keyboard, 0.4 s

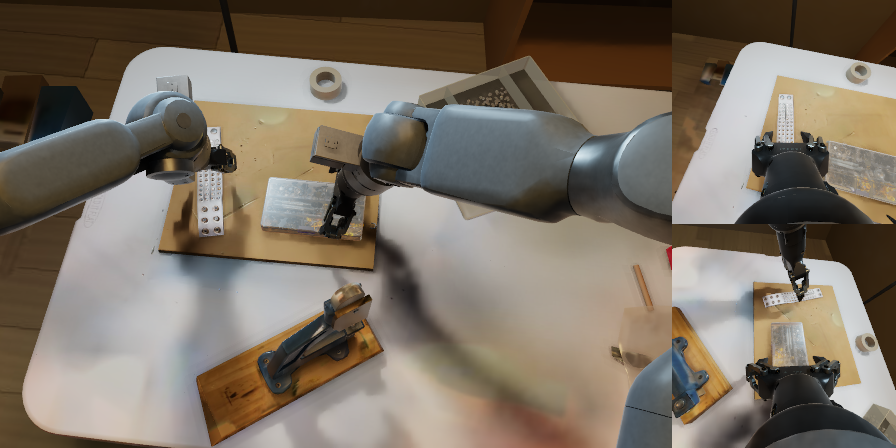R -18 864 446, -33 92 21, 16 -16 97, 103. L -221 884 517, -4 94 34, 99 0 11, 66. Camera 925, 0 90 43, 100 0 0

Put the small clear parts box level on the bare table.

R> a1 f6 L> x1
